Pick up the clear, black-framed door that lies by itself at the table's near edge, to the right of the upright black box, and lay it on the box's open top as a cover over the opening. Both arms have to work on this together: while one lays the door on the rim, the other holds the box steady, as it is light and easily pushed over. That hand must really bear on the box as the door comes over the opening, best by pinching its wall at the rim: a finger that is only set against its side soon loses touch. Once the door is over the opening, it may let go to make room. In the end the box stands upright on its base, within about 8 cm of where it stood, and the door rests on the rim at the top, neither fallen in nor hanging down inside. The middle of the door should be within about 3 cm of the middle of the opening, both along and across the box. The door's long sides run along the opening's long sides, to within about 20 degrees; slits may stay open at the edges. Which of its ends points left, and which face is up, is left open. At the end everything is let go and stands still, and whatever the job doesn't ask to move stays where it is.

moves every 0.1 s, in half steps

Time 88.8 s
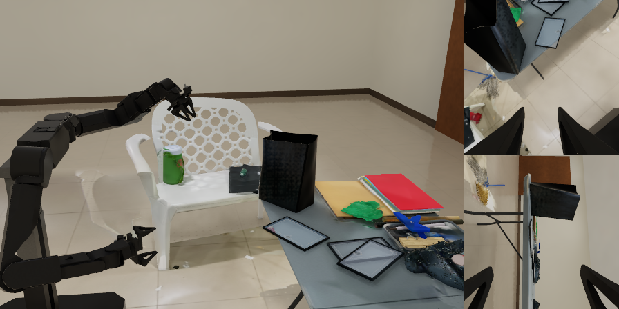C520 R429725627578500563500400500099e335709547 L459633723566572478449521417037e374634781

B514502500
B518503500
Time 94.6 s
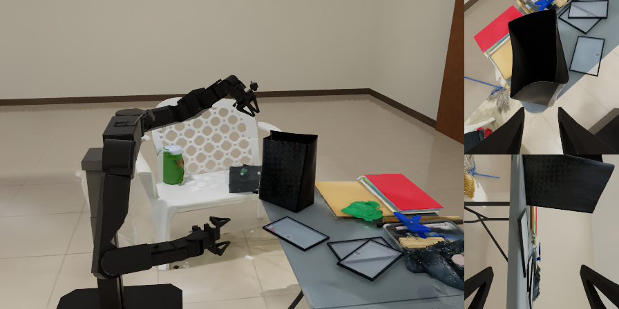C520 R499725646578500563500400500099e405709565 L528633742566572478449521417037e444634799

B520504500
B520504500
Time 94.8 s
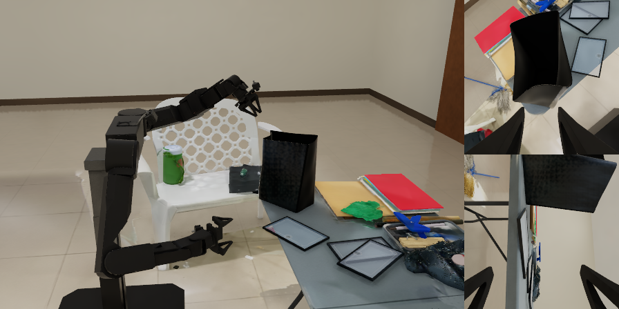C520 R501725646578500563500400500099e408709565 L531633742566572478449521417037e446634799

B520504500
B521504500
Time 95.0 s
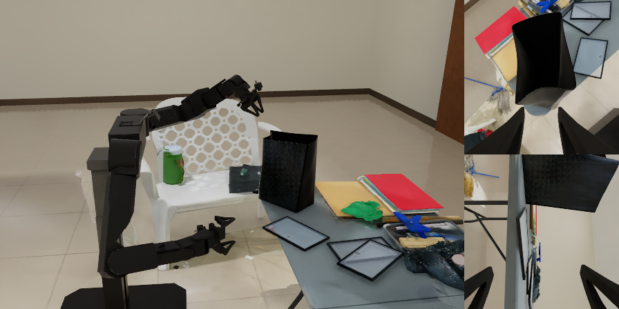C520 R503725647578500563500400500099e409709566 L533633743566572478449521417037e448634800

B521505500
B521505500
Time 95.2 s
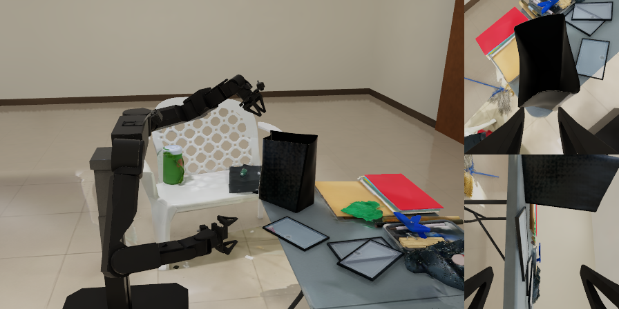C520 R506725648578500563500400500099e413709567 L536633744566572478449521417037e451634801

B521505500
B520504500
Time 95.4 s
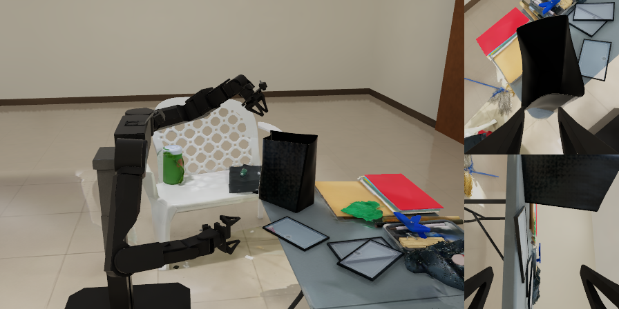C520 R508725648578500563500400500099e414709567 L538633744566572478449521417037e453634801

B520504500
B520504500
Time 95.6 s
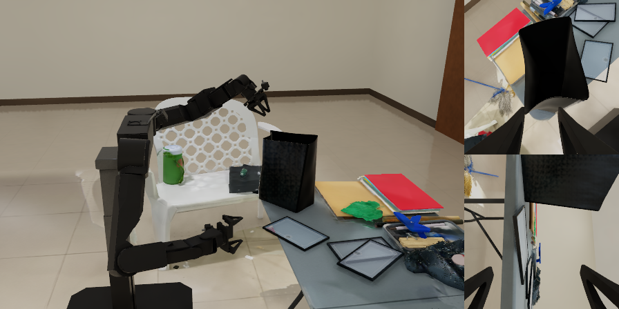C520 R511725649578500563500400500099e417709568 L541633745566572478449521417037e456634802

B520504500
B521505500
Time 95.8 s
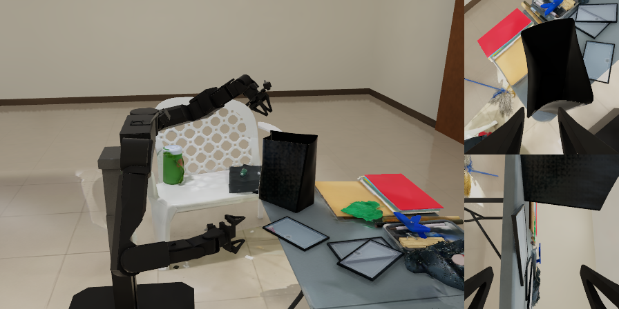C520 R513725649578500563500400500099e420709569 L543633746566572478449521417037e458634803

B521505500
B521505500
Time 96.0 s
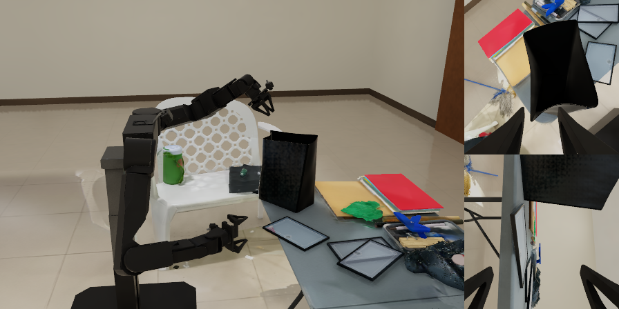C520 R515725650578500563500400500099e422709569 L545633746566572478449521417037e460634803

B521504500
B521504500
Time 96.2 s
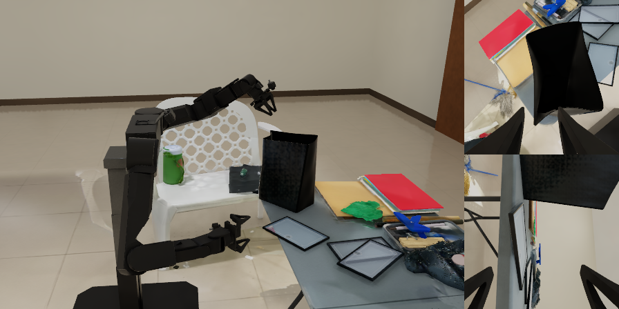C520 R518725651578500563500400500099e425709570 L548633747566572478449521417037e463634804

B515503500
B510503500
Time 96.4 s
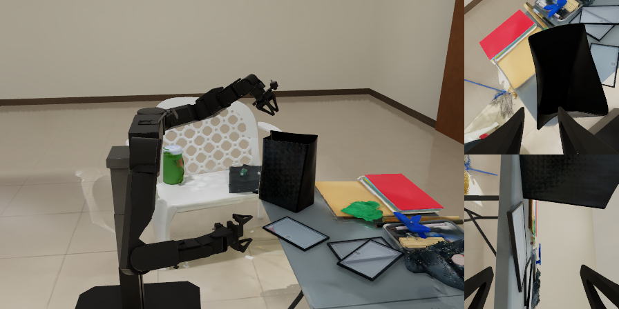C520 R521725651578500563500400500099e427709570 L550633747566572478449521417037e465634804

B506502500
hold
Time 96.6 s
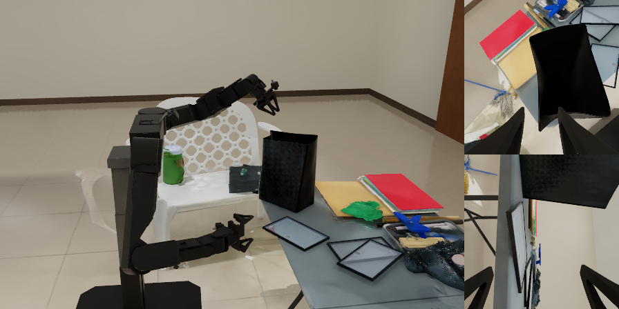C520 R521725652578500563500400500099e428709571 L551633748566572478449521417037e466634805

hold
hold
hold
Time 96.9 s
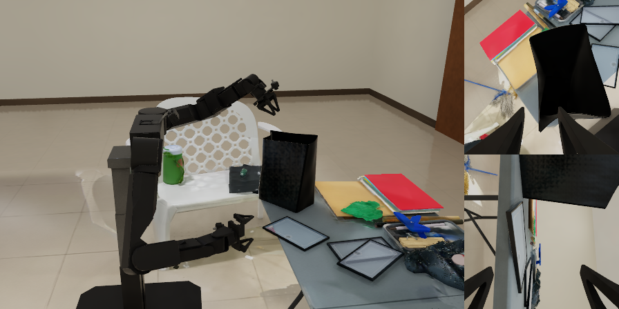C520 R521725652578500563500400500099e428709571 L551633748566572478449521417037e466634805

R507506509500500500460 L500510502500498502500
R512512517500500500460 L501520506502498504500
